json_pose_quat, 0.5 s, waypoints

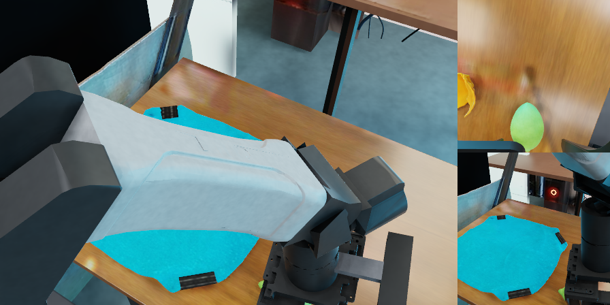R 278 -114 48, 11 -13 -99, -95 -32 -6, 74. Camera 52 -203 610, 50 38 -77, 60 -80 0
{"arm": {"position": [0.278, -0.114, 0.048], "rotation": [0.021, 0.807, -0.584, 0.083], "gripper": 0.074}}

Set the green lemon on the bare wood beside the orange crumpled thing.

{"arm": {"position": [0.276, -0.110, 0.098], "rotation": [0.017, 0.806, -0.584, 0.097]}}
